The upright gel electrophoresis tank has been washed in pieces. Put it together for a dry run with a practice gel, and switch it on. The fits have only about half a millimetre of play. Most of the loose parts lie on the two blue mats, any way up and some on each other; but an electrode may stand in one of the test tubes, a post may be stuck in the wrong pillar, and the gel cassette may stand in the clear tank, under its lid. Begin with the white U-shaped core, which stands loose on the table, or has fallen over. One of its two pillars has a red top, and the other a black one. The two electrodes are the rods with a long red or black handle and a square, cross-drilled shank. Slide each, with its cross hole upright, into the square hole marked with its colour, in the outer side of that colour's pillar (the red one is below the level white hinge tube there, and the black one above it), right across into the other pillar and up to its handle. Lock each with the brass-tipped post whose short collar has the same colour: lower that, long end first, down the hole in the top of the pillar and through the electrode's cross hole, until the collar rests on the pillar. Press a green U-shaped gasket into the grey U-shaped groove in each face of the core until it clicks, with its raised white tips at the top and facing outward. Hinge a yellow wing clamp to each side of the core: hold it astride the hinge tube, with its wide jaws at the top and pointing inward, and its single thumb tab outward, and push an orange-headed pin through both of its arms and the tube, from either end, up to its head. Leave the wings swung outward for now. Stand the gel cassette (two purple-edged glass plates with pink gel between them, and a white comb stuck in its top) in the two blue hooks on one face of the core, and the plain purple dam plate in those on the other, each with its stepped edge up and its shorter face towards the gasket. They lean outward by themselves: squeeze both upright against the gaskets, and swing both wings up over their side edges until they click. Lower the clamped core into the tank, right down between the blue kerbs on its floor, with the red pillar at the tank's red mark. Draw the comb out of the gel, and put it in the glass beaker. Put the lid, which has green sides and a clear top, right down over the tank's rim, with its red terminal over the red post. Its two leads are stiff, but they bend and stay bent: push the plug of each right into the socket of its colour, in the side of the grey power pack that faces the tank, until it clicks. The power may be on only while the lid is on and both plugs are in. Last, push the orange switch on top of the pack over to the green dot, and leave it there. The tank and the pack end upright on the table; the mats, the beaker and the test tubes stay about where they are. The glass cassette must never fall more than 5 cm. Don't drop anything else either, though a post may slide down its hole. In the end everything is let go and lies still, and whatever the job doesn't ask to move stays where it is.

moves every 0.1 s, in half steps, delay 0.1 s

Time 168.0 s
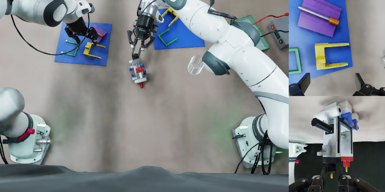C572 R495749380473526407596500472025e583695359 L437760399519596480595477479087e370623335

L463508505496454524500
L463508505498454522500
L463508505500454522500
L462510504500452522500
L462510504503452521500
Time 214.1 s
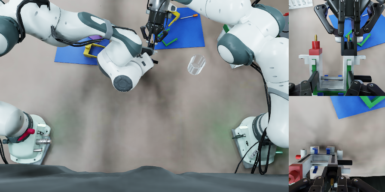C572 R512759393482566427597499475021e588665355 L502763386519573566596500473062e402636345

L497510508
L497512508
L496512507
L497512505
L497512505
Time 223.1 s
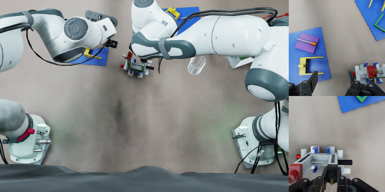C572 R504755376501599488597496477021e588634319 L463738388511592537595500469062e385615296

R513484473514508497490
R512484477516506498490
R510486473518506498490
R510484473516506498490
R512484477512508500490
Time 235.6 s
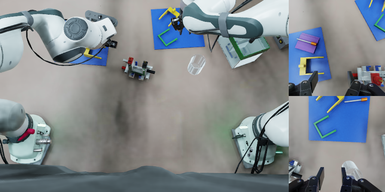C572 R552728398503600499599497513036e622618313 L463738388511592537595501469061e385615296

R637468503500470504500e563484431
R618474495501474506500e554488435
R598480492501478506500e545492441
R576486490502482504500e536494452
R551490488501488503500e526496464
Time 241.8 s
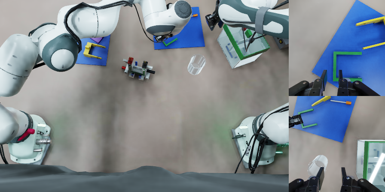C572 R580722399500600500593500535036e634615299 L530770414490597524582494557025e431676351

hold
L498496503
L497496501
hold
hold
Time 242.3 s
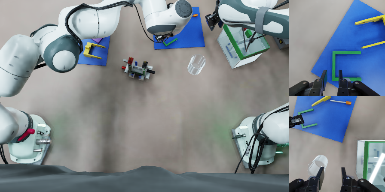C572 R580722399500600500594500535036e634615299 L530771415490597523583495556025e431678351

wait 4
L496518502
L494532506
L493544510
L496548509
L502542511
L507534512
L510528514
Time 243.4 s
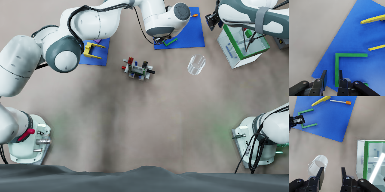C572 R580722399500600500594500535036e634615299 L528777415488597522583497556025e431680351

L511524516
L511524516
L512518515
L512518515
L512516515
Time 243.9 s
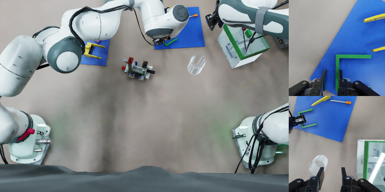C572 R580722399500600500594500535036e634615299 L528780416488597522582497557025e432682352

L513512513
L513510513
L513508513
L513508513
L511508512
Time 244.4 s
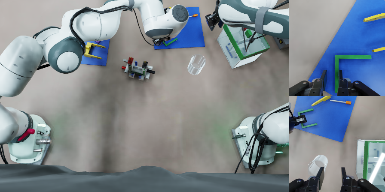C572 R580722399500600500594500535036e634615299 L528781416489597522582497556025e432683352

L509506508
L506502506
L502500504
L501496503
L498496503
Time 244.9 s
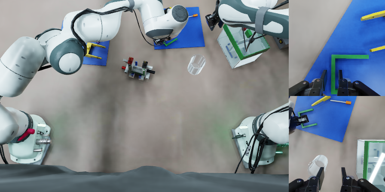C572 R580722399500600500594500535036e634615299 L529782417490597522583495556025e432685352

L498496503
hold
hold
hold
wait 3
L497500498500500500474
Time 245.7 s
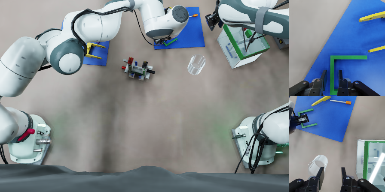C572 R580722399500600500594500535036e634615299 L530782418490597524583495556025e432685351

L497500498500500500474
L497500498500500500475
L497500498500500500491
L497500498500500500493
L497500498500500500493
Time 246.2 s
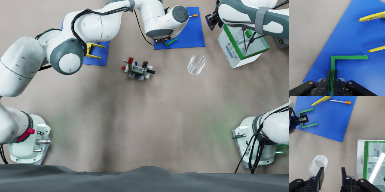C572 R580722399500600500594500535036e634615299 L529782418490597524583495556007e432685352

L497500498500500500493
hold
hold
hold
hold
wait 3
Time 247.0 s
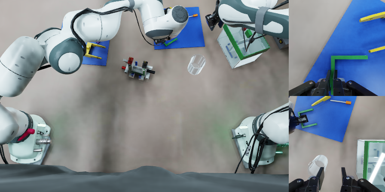C572 R580722399500600500594500535036e634615299 L529782418490597524583495555007e432684352

hold
hold
hold
R481498497493506515540 L499494497
R463498495487512527540 L499490494
R442498494481516540540 L497472491
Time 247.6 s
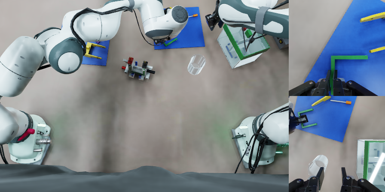C572 R580722399498600499594502534042e634615299 L529782417490597524583495556007e432683352

R434498495477514547539 L496452488
R433500500477512547527 L493426486494496498493
R434502503478512545515 L486406481488494497493
R446502506483510537500 L483418482485494497493
R445502505483510537500 L472420470473486494493
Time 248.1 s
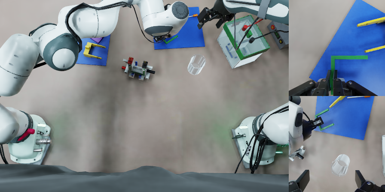C572 R570721397473596488593529522087e634615302 L528773417491597524582494556007e429677353

R440500504483512541500 L463426457462480492493
R452500505487508535500 L469446459467484493493
R450500508486510536500 L468442458465480492493
R445498507484512540500 L467438452462476489493
R435496508481514547500 L465430444458468487493
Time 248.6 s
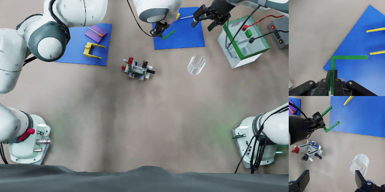C572 R561721396454587481587548511087e633615305 L523760413494599508576500566007e422668356

R434498510480516549500 L463420447457464486493
R435500513480516549500 L462418449458462484493
R436500514481518547500 L463418450459462483493
R436500514483518548500 L468422451461460482493
R435500515483518548500 L469424452461460482493
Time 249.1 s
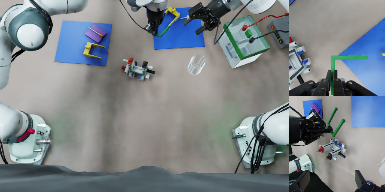C572 R549719394430567476570571494087e631616311 L516748407503599485559510580007e411659359

R438500515483520548500 L474426455465458480493
R441502514481520547500 L478428457466456478493
R443504515481522547500 L478428460469456478493
R445506515481522547500 L479428463470456476493
R448508514482524546500 L480426465473456475493
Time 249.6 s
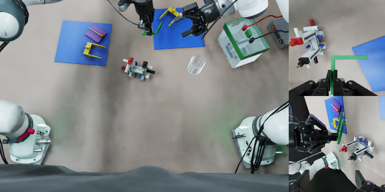C572 R536717393412540475546586477087e626619318 L510737400519593469538522590007e397649360

R450510515482524546500 L480424468473454475493
R451510513482526546500 L479424470476454475493
R449510512482526546500 L481424474476454475493
R449512512483526544500 L482424476477454473493
R449512512483526544500 L483422479480454473493
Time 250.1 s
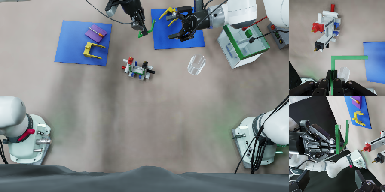C572 R524716393402509481516590460087e621623327 L505727394540584463516534593007e382638355

R450512515482528543500 L485422483480452473493
R451514516482528543500 L484422485481452474493
R472516518488524530500 L492436495490466479493
R476518518490524527500 L493438500491470480493
R480514523489524524500 L501436506492472478493
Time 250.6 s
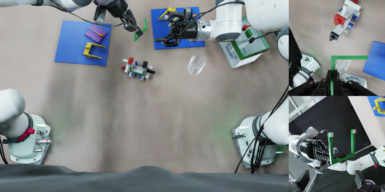C572 R514715391402482490489585448087e613629336 L500719389559573465495546589007e370630346

R479508525489524524500 L506430509494472477493
R488512523494520517500 L508438513497480479493
R489516524495520516500 L509440515500484481493
R492516528496520514500 L512438518500484481493
R492516528496520514500 L516434520500484478493
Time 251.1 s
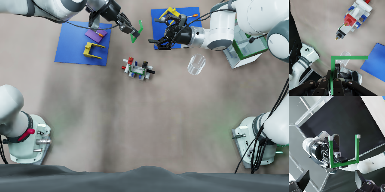C572 R509714391405468497476578442087e610633341 L497716386568567470486552584007e365626341

R490516527494520513500 L516432520501484479493
R490518527494520513500 L515432521501484479493
R490518527495520511500 L516432523501484479493
R496518528497518508500 L518436524502488482493
R503520528500518504500 L520440527504492483493
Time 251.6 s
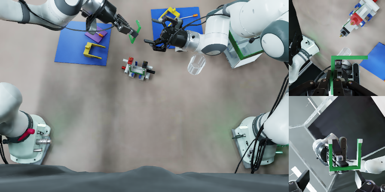C572 R505714390408460502467573440087e607636343 L496714384573563474481555581007e361625338

R508518529502516501500 L524440530505496484493
R510518528502516501500 L527440532505496484493
R510516528501516498500 L528438530505498484493
R510516528501516498500 L528438530505498484493
R509516523501514498500 L525444528504498486493
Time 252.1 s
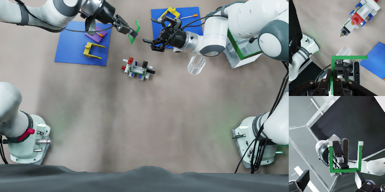C572 R505714392409458504464572440087e606638345 L496713385575562475481556581007e361625337

R506516513501508498500 L519456522504498491493
R502512504 L508476513
R500506500 L502492504
hold
R499496497 L497506498
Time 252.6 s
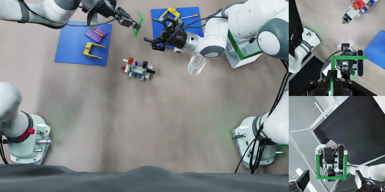C572 R506716394409458508462572442087e606639346 L499706388578558478483555582007e361624337

R499496497 L497506498
R499496497 L497506498
R499496497 L497506498
R499496497 L497506498
R499496497 L498506499
R501496498 L498506499
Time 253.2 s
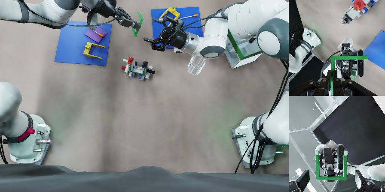C572 R506717394409459508462572442087e606639346 L499706388578558477483555582007e361624337

R501496498 L498504499
R501496498 L498504499
hold
hold
hold
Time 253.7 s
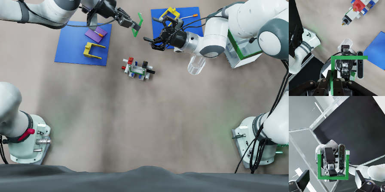C572 R506716394409459508462573443087e606638346 L498706388578559477483555582007e361624337

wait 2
R484492499
R468486501
R459480504
R459480509
R459482512
R465486513
